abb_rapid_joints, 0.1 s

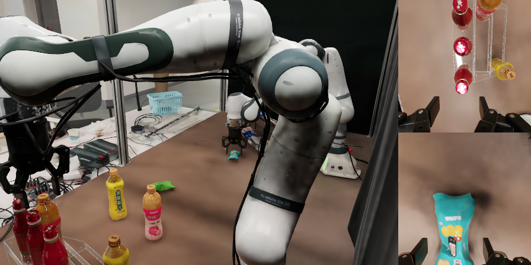R joints 19 19 -1 -134 -1 151 87, 488 -368 36, -2 -1 -100, -94 -34 2, 76. L joints 14 -16 17 -114 5 99 38, 397 793 413, -2 0 -100, -15 -99 0, 60. Camera -169 1082 762, 49 -80 -35, -85 -53 0
T_ROB_R: MoveAbsJ [19.0,19.1,-1.1,-133.5,-1.0,151.4,87.5], vmax, fine, tool0;
T_ROB_R: g_MoveTo 76.2;
T_ROB_L: MoveAbsJ [13.6,-15.5,16.5,-114.4,5.4,99.2,38.4], vmax, fine, tool0;
T_ROB_L: g_MoveTo 60.1;

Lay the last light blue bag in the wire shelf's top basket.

T_ROB_R: MoveAbsJ [18.9,20.5,-1.0,-133.7,-1.0,153.8,87.3], vmax, fine, tool0;
T_ROB_R: g_MoveTo 75.7;
T_ROB_L: g_MoveTo 59.7;
